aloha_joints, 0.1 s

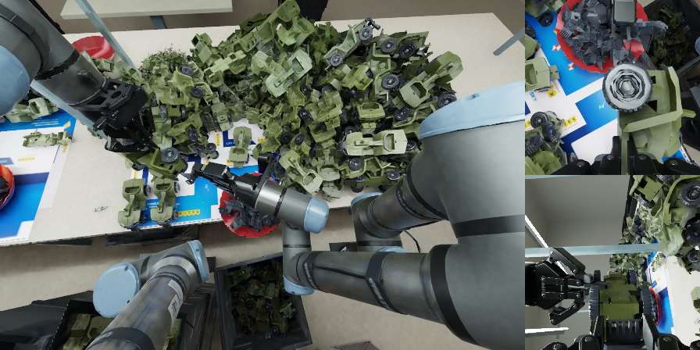R joints -4 -103 -143 64 68 92, 268 141 314, 44 90 -5, -4 -4 -100, 37. L joints -74 -69 -104 -108 81 -229, 324 257 337, -14 -21 -97, -91 41 5, 8. Camera 70 2 759, 37 -4 -93, -6 -100 2
[-1.295, -1.212, -1.821, -1.877, 1.406, -4.003, 0.10, -0.068, -1.803, -2.503, 1.114, 1.185, 1.599, 0.43]

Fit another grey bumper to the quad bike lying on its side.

[-1.296, -1.209, -1.821, -1.879, 1.405, -4.004, 0.00, -0.071, -1.824, -2.490, 1.133, 1.181, 1.597, 0.00]
